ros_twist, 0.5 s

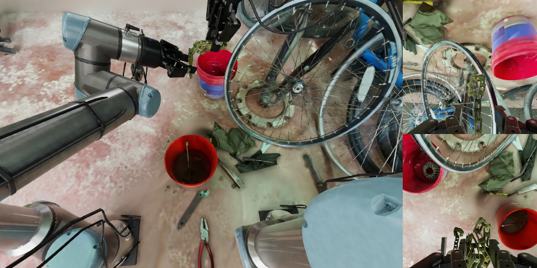R 487 -54 440, -6 22 -97, -96 -26 0, 35. L 515 7 346, 23 -83 -50, 96 26 0, 48. Camera 63 11 743, 44 -6 -89, -6 -100 3

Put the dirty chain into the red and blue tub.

right_twist: {linear: {x: 0.000, y: 0.000, z: 0.000}, angular: {x: 0.00, y: 0.00, z: 0.00}}
right_gripper: {position: 0.000}
left_twist: {linear: {x: 0.003, y: -0.007, z: -0.005}, angular: {x: 0.00, y: 0.00, z: 0.00}}
left_gripper: {position: 0.048}
